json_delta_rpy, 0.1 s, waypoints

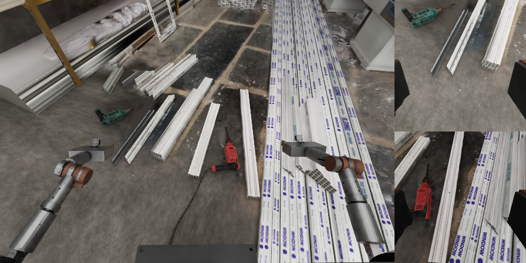R 670 -467 487, 75 -1 -66, 0 -100 2, 72. L 659 447 477, 74 0 -67, -1 -100 0, 72. Base. Head 0 52. Camera 155 1 1244, 61 -1 -79, -1 -100 0

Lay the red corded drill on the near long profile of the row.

{"right": {"position": {"x": -0.4, "y": -0.1, "z": -0.5}, "rotation": {"roll": 0.0, "pitch": 0.4, "yaw": 0.1}}, "base": {"forward": 29.3, "left": -1.0, "turn_left": 2.2}}
